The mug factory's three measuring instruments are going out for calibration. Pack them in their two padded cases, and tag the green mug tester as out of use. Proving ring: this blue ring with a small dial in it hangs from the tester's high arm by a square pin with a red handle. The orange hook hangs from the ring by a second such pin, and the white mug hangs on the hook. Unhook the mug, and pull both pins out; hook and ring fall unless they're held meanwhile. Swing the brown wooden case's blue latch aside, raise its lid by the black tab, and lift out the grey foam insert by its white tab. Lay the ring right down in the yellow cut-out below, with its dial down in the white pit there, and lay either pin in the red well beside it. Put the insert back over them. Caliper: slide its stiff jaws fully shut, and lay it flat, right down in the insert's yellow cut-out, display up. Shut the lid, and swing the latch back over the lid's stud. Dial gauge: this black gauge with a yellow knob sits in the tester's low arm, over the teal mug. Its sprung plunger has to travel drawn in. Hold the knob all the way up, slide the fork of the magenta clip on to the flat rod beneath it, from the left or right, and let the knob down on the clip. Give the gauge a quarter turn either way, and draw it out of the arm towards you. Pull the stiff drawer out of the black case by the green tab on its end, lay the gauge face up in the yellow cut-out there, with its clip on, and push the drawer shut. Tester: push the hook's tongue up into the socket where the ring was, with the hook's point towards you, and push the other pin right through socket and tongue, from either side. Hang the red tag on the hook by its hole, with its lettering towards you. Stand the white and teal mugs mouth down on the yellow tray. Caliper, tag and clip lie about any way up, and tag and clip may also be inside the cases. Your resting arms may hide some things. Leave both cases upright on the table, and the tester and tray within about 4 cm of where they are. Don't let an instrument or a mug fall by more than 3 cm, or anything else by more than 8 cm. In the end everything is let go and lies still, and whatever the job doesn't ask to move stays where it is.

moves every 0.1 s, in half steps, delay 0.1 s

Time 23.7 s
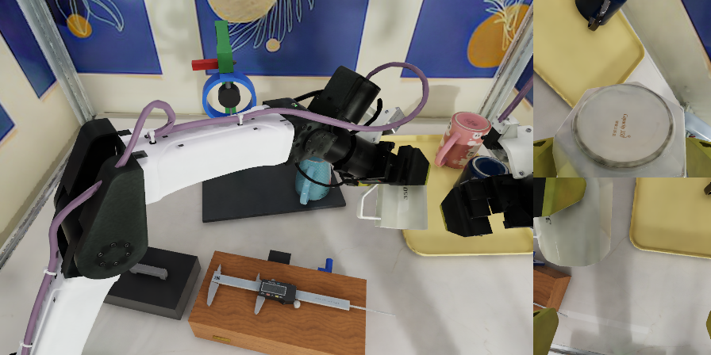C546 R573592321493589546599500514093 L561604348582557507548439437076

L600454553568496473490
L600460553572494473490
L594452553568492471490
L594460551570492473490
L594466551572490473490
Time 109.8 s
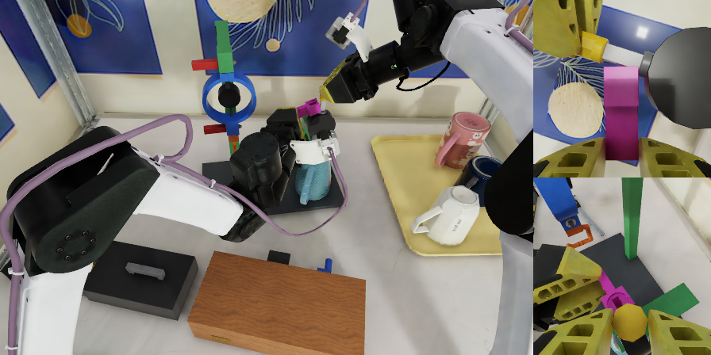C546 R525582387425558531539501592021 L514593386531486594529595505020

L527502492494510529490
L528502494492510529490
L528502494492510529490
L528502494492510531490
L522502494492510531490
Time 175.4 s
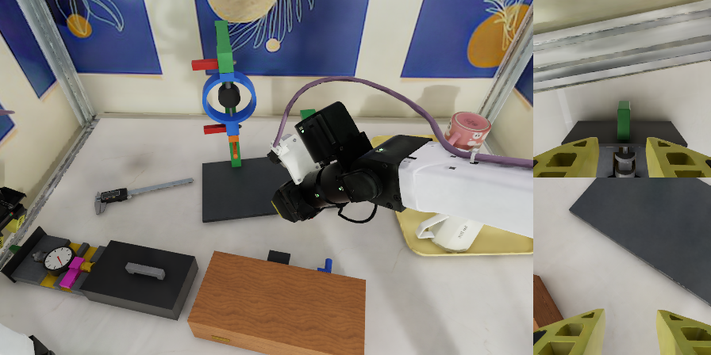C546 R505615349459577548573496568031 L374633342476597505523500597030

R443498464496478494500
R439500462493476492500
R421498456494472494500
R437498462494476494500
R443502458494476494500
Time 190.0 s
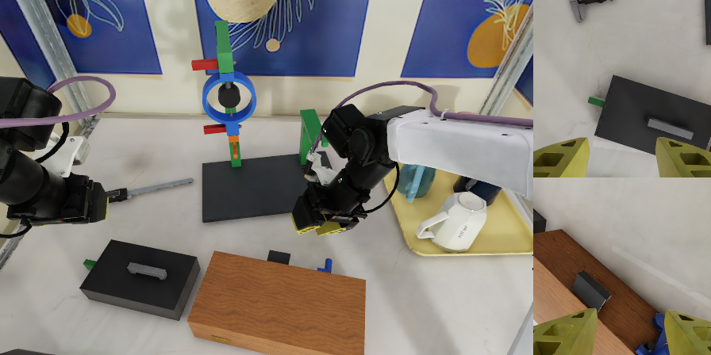C546 R518628339452587493584549523041 L427602332497591541600501504042

R559482450460540497500 L529446492510546495500
R552484448460540499500 L527452492510544495500
R558484446460540499500 L527450492510542495500
R551484452464536499500 L524456494510534495500
R535490455468530496500 L522466496508524493500
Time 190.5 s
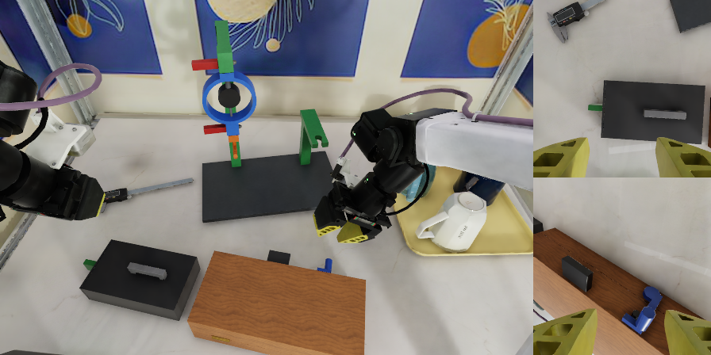C546 R526627337448585490585552502041 L429596331506590543598503480042

R523498456470526496500 L518474497508514493500
R521504456472524496500 L516478499508510493500
R519506459474524496500 L514476499508508493500
R515504465478524498500 L514476499507506491500
R512502471480524497500 L512478499508504493500
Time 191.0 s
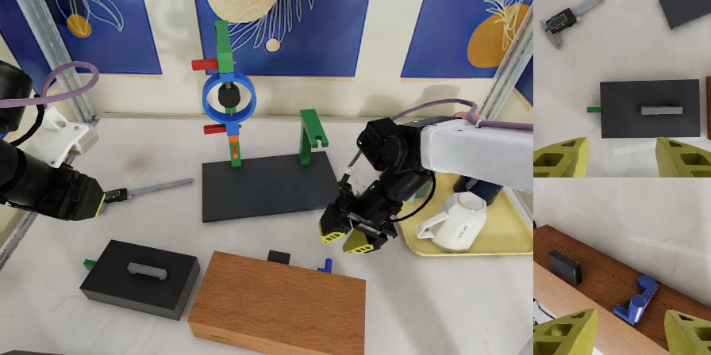C546 R528629333448584487585552493041 L430595331509590543597503474042

R512496477482522499500 L508484499506502496500
R513490481484520499500 L504490498
R515488481486518497500 L502492500
R515488479486516497500 L500496500
R517488479486516497500
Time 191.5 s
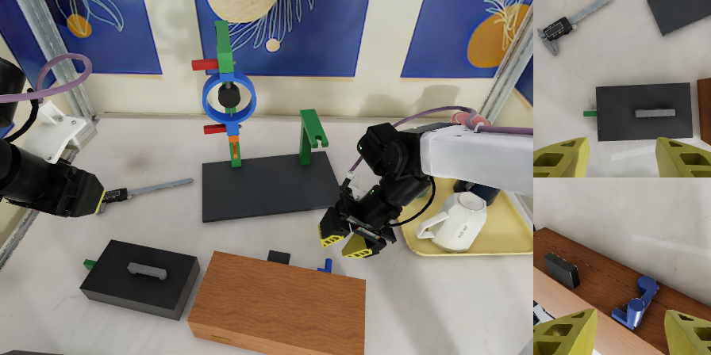C546 R527631332447584487585552490041 L432592331512589545596501473042

R517488479484516497500
R515490479486514497500
R513494481486512495500
R511500483488508497500
R507502487492504497500
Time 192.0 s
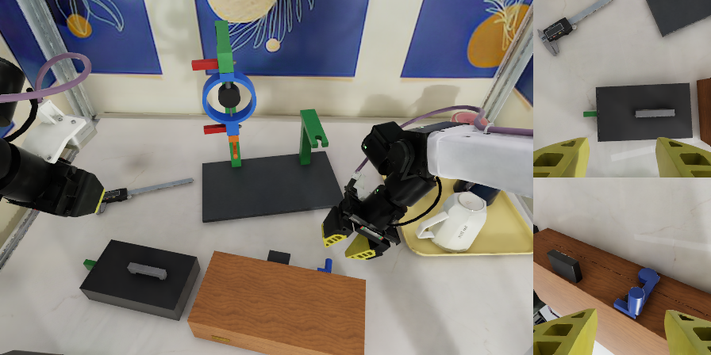C546 R528629331446583487584551483041 L432592331512589545596501473042

R506502494
hold
hold
hold
hold
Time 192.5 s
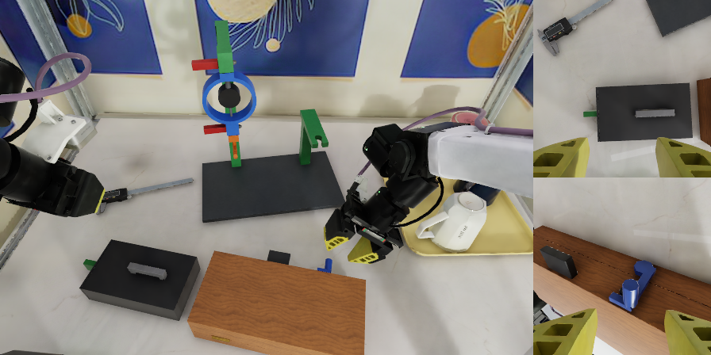C546 R529629329447583485584550480041 L432592331512589545596501473042

R492510505
R485520509504502502500
R485520509
R483524511506500502500
R477522514508498503500
R475526512506498504500
R477522510506498502500
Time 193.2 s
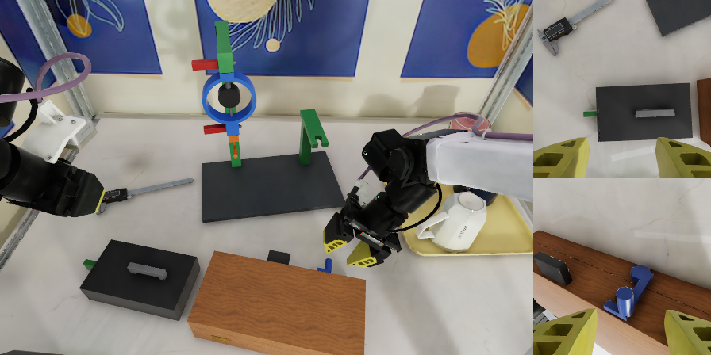C546 R528632329447583486584550478041 L432592331512589545596501473042

R478520508
R478522506504496502500
R478526504
R478528504502496502500
R480526503
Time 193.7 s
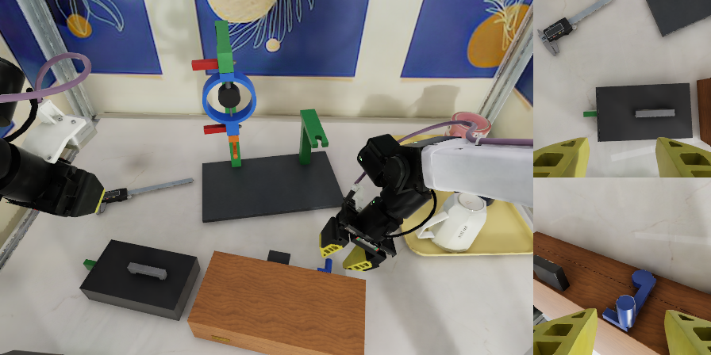C546 R527634329446583487584550478041 L432592331512589545596501473042

R482522505
R484518507
R484518507
R484518505
R486514505
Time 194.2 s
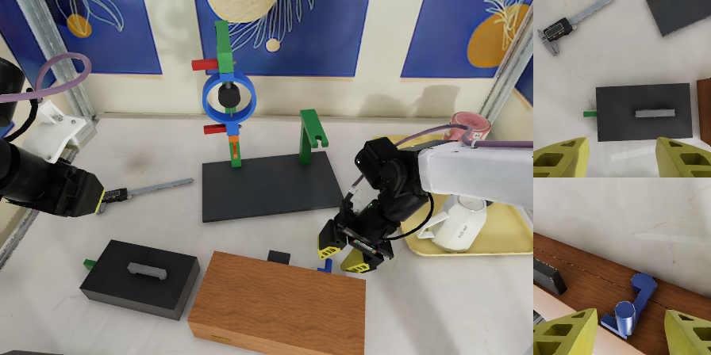C546 R526635329446583486584550478041 L432592331512589545596501473042

R492508505
R496502502
hold
hold
hold
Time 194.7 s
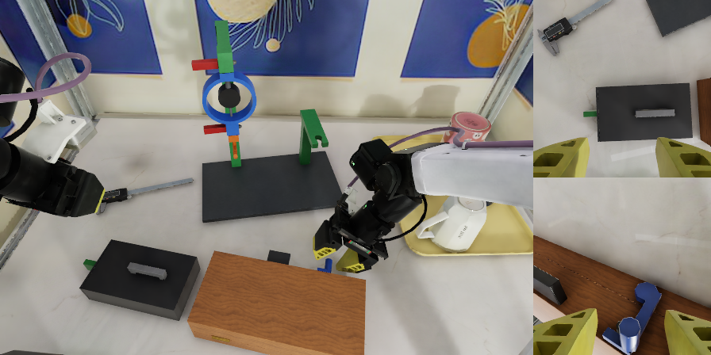C546 R525637329446583487584551480041 L432592331512589545596501473042

hold
R500500498498500498473
R500500498498500498473
R500500498500500498487
hold
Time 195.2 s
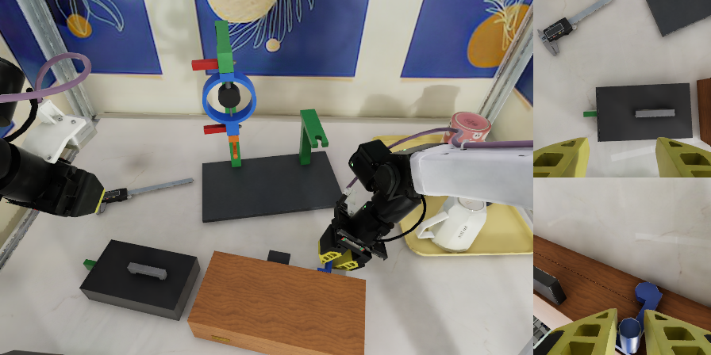C546 R524637329446583486584551480015 L432592331512589545596501473042

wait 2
R510502499
R518504499502498500500
R524508496
R526510494
R526508498
R526508498
R524508500
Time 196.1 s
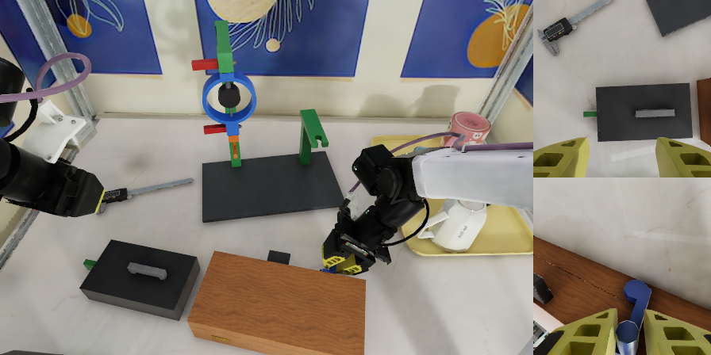C546 R526639328446583485584550480015 L432592331512589545596501473042

R524508498502500500500
R518504501
R514502501
R512500503
R512500503
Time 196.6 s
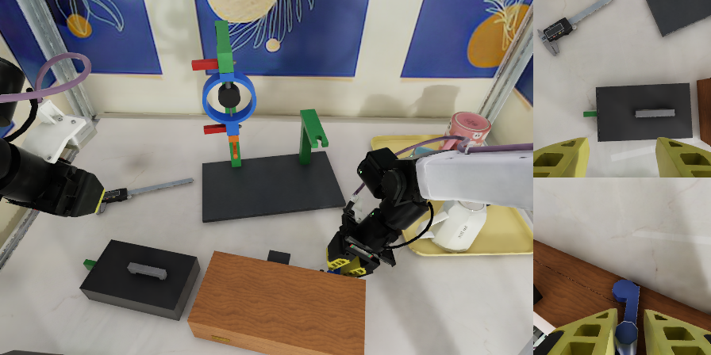C546 R528640327447583485584550479015 L432592331512589545596501473042

R512500503
R512500503
R508500501
R504498502
hold
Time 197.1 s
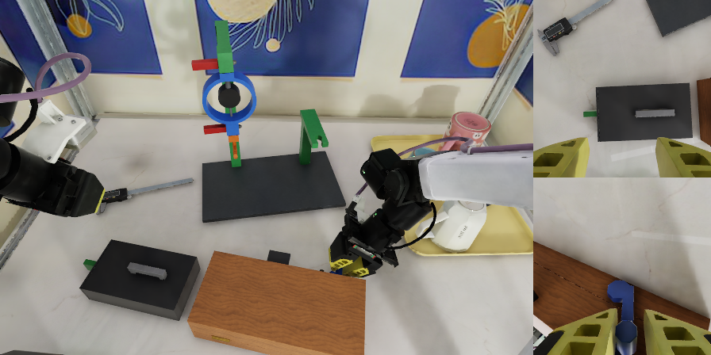C546 R529640327446583485584550480015 L432592331512589545596501473042

hold
hold
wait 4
R500498502
R500502500
R500502500500500500525
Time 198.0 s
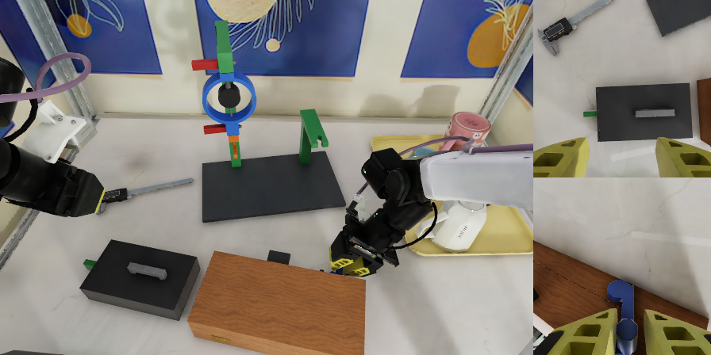C546 R530640327446583485584551480015 L432592331512589545596501473042

R500502500500500500525
R506492500500500500513
R512484499
R523460506
R531438510500496502500
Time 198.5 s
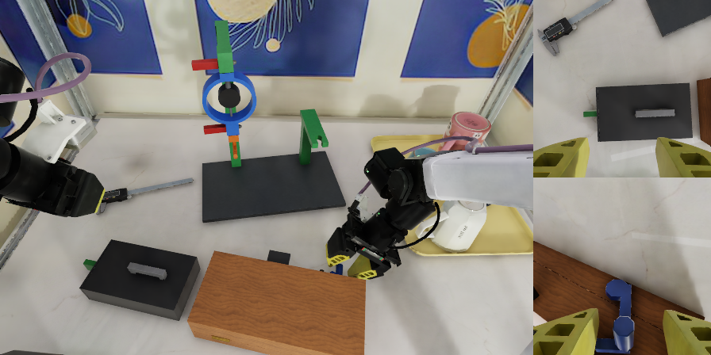C546 R531639328446583486584551480039 L432592331512589545596501473042

R507428518503482508500
R481428517503466516500
R456444507502456522506
R448464498496452524506
R441486490494452527500
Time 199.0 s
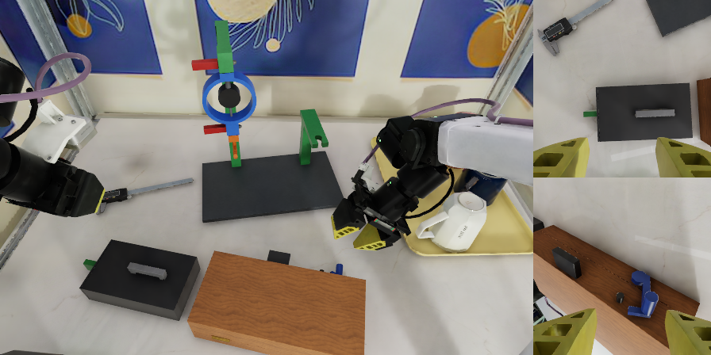C546 R532627335443581486582557494043 L432592331512589545596501473042

R435490489496450528500
R433494493498452532500
R432496497500452534500
R432502499501454536500
R434506497501458536500
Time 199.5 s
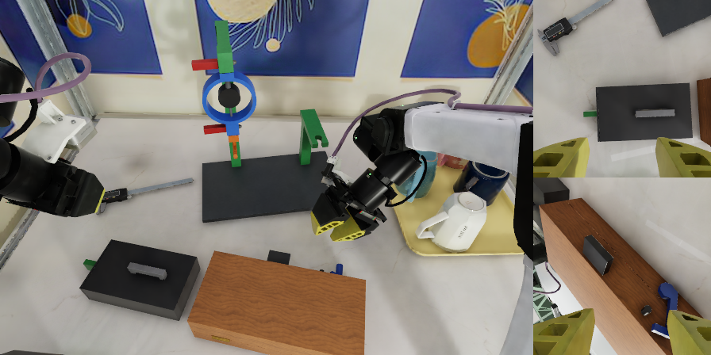C546 R522626337437572472570569518045 L432592331512589545596501473042

R447504492498468528500
R455506483495478520500
R461508481493484515500
R461512481493488513500
R463516483491490509500
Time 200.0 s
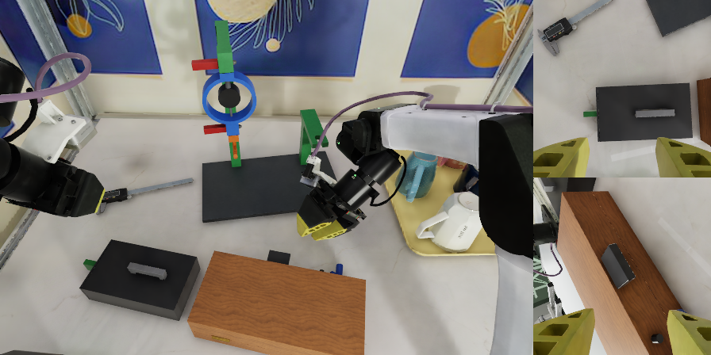C546 R515627337434566464557576532045 L432592331512589545596501473042

R465518486493492509500
R465520488493494509500
R465522490495494508500
R467524488492494507500
R473524488490496505500
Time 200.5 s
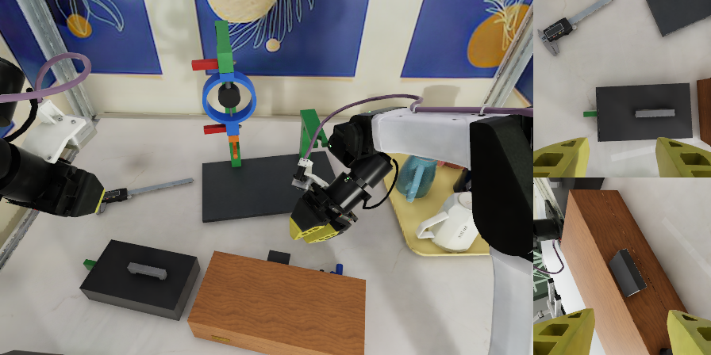C546 R512627336433564463554577534045 L432592331512589545596501473042

R479524487488496505500
R483520489488498505500
R483520489490498503500
R483518489490498503500
R483518489490498503500
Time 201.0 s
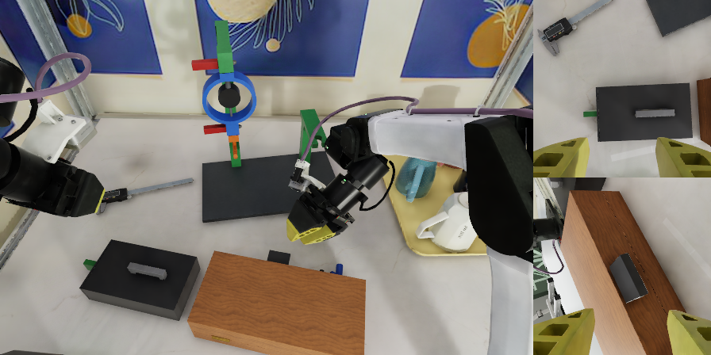C546 R511628335433563462553577535045 L432592331512589545596501473042

R485516489490498503500
R491510493494500502500
R496502496
hold
hold
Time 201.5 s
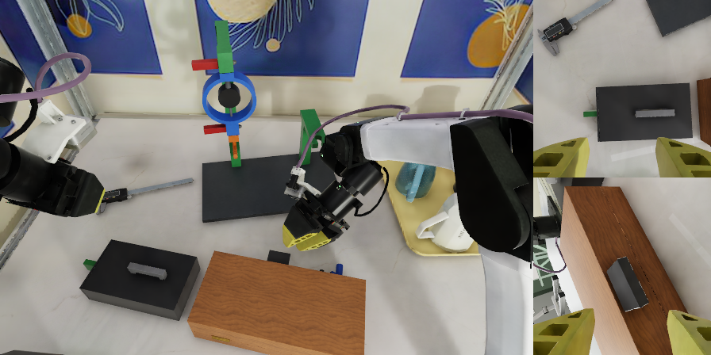C546 R509631334432561459552579532045 L432592331512589545596501473042

hold
hold
R488506499
R478514496
R469520488
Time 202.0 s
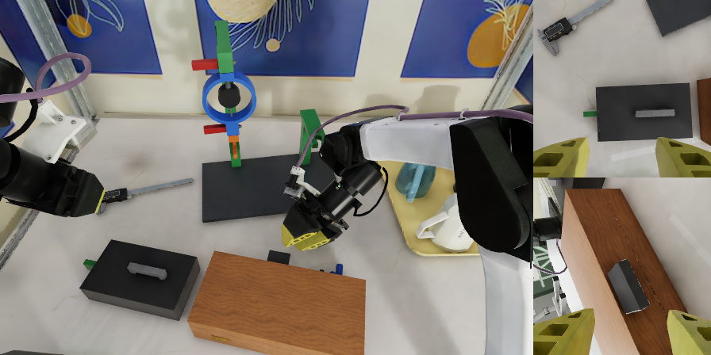C546 R508631334432561459552579532045 L432592331512589545596501473042

R469524484
R471520482498500500500
R473514482
R481476483498502500500
R491444481498502498500
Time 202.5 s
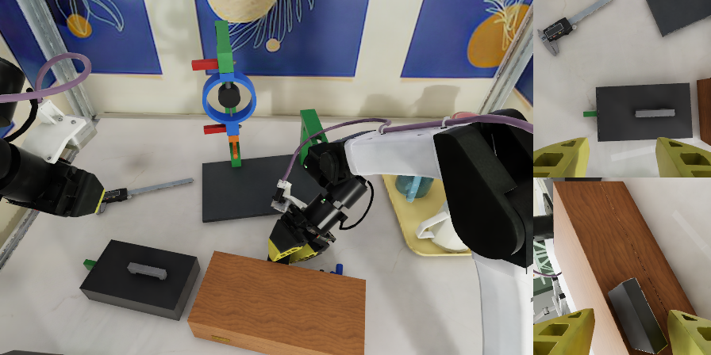C546 R502635329433560456552580531045 L432592331512589545596501473042

R495412480
R496390474
R491378465
R489376457
R486386449
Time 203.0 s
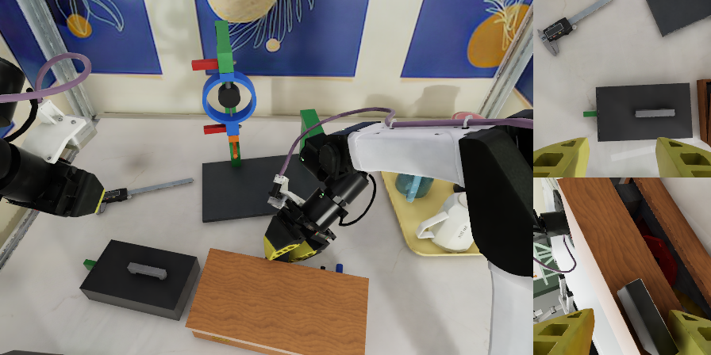C546 R501625324434561456554579529045 L432592331512589545596501473042

R484392443
R481400435502502504500
R481406429502502506500
R480416423503504508500
R478428423503504508500
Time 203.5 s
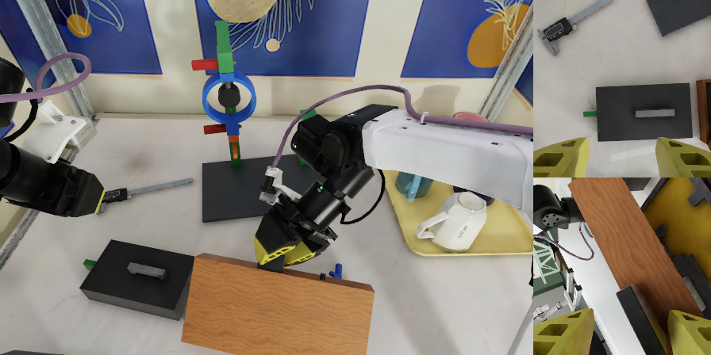C546 R497610311435562457554578531045 L432592331512589545596501473042

R476442424503506508500
R475450426502506506500
R475460430504506506500
R476468440504506506500
R481474457507508508500
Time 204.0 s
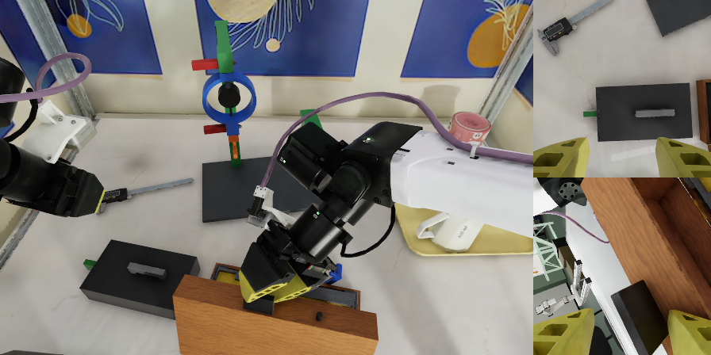C546 R494604296435561455554579530045 L432592331512589545596501473042

R484478469507506508500
R488482479509506507500
R489484481509504507500
R491484485511502507500
R493484488511502507500
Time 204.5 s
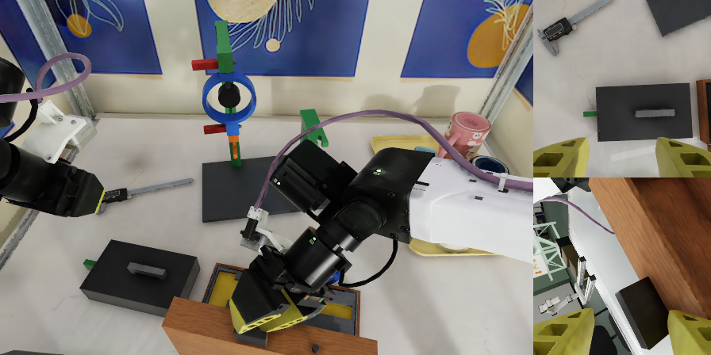C546 R492604286435560454554579528045 L432592331512589545596501473042

R493486492511502507500
R495486492513502507500
R495486490513502507500
R496488494513502507500
R496486500511502507500
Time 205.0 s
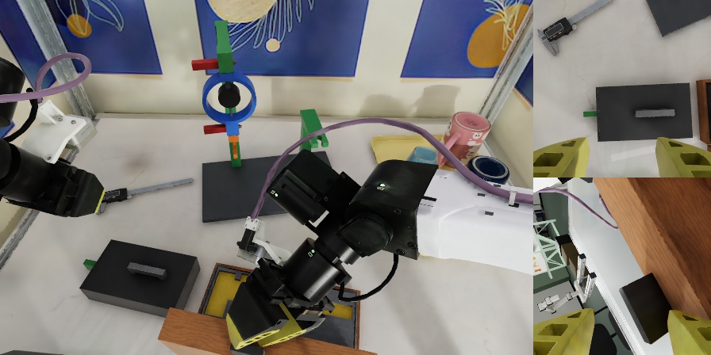C546 R492604283435560454554580528045 L432592331512589545596501473042

R497486508511504507500
R497486508513504507500
R497486508513502507500
R497486508513502507500
R497486510510502505500
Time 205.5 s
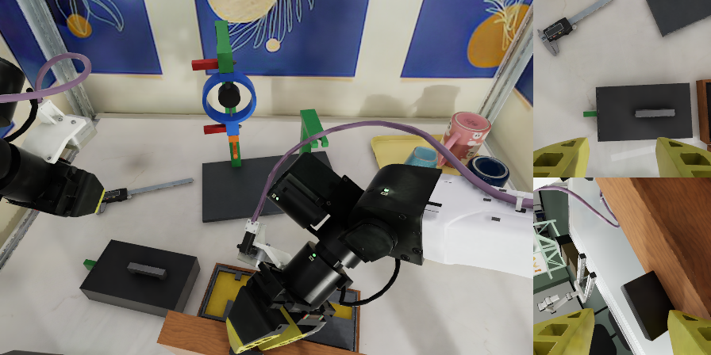C546 R492604282434560454553580529045 L432592331512589545596501473042

R497492510508502503500
R497496508506502502500
R496496506
R496496504
R498496502
